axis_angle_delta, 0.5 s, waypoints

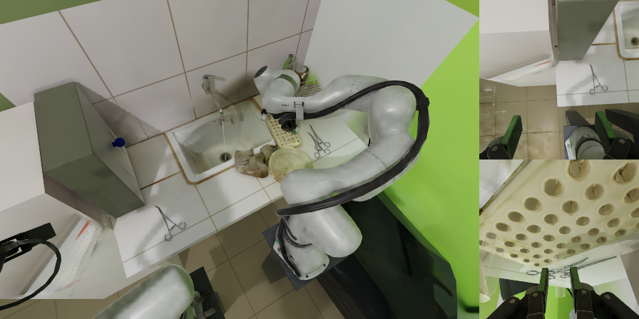R 411 -533 61, -44 -37 -82, 65 -76 0, 31. L 203 360 487, 50 0 -86, 0 -100 0, 91. Camera -81 39 961, 45 -25 -86, -48 -88 0

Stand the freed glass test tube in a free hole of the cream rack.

right position: 0.0 -0.1 4.3; rotation: -0.12 -0.77 -0.63 0.2; gripper: 7.0
left gripper: 9.1
